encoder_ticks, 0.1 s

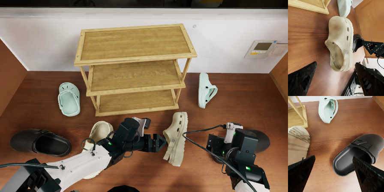R joints -15 47 28 -28 0 -2, 253 -308 128, 68 -17 -71, -21 -98 3, 93. L joints -37 83 35 8 23 -39, 253 -34 106, 32 -75 -58, -31 -66 69, 93. Camera -11 9 786, 59 1 -80, 2 -100 0
1880,2579,2370,1735,2042,2020,93,1623,2988,2444,2141,2314,1609,93

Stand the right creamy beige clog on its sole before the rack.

1879,2579,2377,1731,2045,2025,93,1597,3023,2486,2157,2358,1554,93
